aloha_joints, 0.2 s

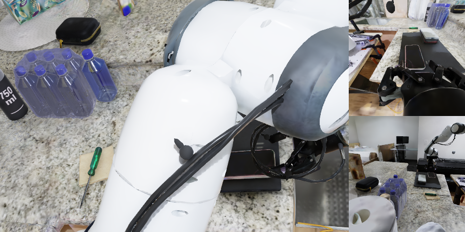R joints -44 39 -1 -107 41 92 25, 424 -190 52, 3 89 -45, 100 -5 -2, 88. Camera -144 -184 789, 69 21 -69, 6 -97 -24
[-0.773, 0.674, -0.026, -1.868, 0.723, 1.604, 0.441, 1.00]

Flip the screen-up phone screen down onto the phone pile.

[-0.754, 0.685, -0.019, -1.899, 0.735, 1.660, 0.408, 1.00]
